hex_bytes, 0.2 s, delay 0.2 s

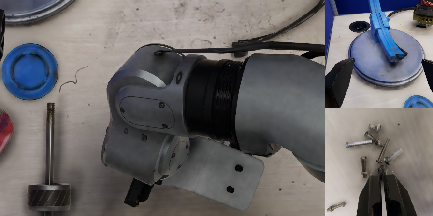R -6 681 -16, 19 98 -9, -40 0 -92, 2. L -220 602 124, 26 31 91, 96 -2 -26, 82. Camera 694, -4 100 5, 100 4 0

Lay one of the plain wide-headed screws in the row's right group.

8197FE77F800800800FFF800800800800800800000
